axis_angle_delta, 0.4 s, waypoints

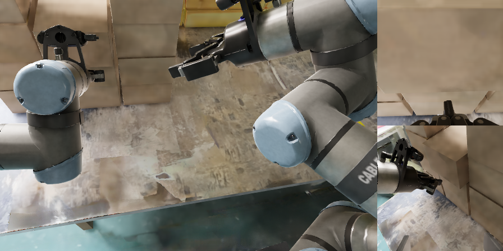R 436 -121 382, 39 65 -65, 72 -66 -22, 88. L 573 90 225, 70 -5 -71, -8 -100 -1, 0. Camera 85 7 754, 47 -24 -85, -25 -96 13

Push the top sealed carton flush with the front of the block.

right position: 0.0 0.0 0.0; rotation: -0.58 0.81 -0.01 0.1
left position: 2.8 -0.2 2.5
